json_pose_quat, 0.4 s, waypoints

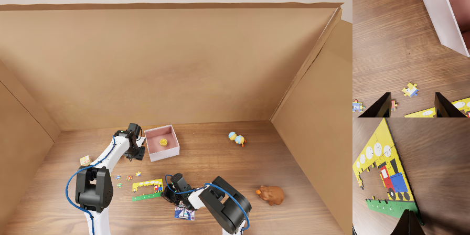R 259 32 14, 27 68 -68, -27 -63 -73, 1. L 433 163 111, 16 -4 -99, -21 -98 0, 41. Camera -47 -32 909, 70 -3 -72, -6 -100 -1
{"right": {"position": [0.259, 0.032, 0.014], "rotation": [0.392, -0.899, 0.182, -0.069], "gripper": 0.001}, "left": {"position": [0.433, 0.163, 0.111], "rotation": [0.011, 0.991, -0.107, 0.084], "gripper": 0.041}}

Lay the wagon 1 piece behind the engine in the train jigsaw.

{"right": {"position": [0.259, 0.029, 0.010], "rotation": [0.386, -0.901, 0.185, -0.068], "gripper": 0.003}, "left": {"position": [0.366, 0.219, 0.047], "rotation": [0.002, 0.997, -0.075, -0.008]}}
